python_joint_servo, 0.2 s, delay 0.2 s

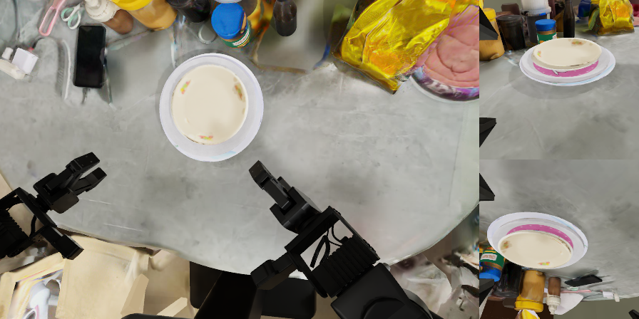R joints 35 -73 28 -138 56 15 9, 255 -148 155, 58 58 -57, 40 40 82, 79. L joints 49 46 12 -122 -61 -27 -13, 272 227 135, 58 -58 -58, -41 41 -82, 80. Camera 303 -205 712, -3 19 -98, -1 -98 -19
right.servo_j([0.608, -1.269, 0.487, -2.401, 0.982, 0.268, 0.152])
right.gripper.move(0.079)
left.servo_j([0.847, 0.801, 0.204, -2.137, -1.061, -0.472, -0.233])
left.gripper.move(0.080)

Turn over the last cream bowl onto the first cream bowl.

right.servo_j([0.612, -1.269, 0.487, -2.403, 0.983, 0.268, 0.162])
right.gripper.move(0.080)
